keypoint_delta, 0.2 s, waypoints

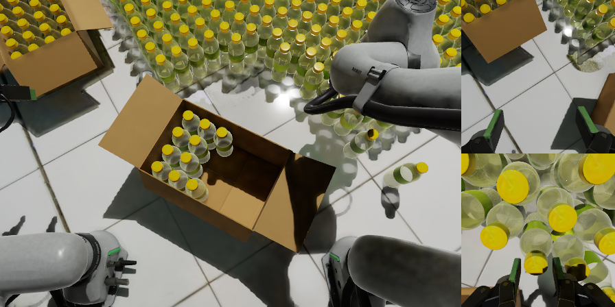R 300 754 382, -1 100 -3, 88 0 -47, 45. L -486 556 296, 3 90 44, 100 -4 1, 90. Camera 925, -3 96 28, 100 3 0

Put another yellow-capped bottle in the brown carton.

R500507501499501507507501503
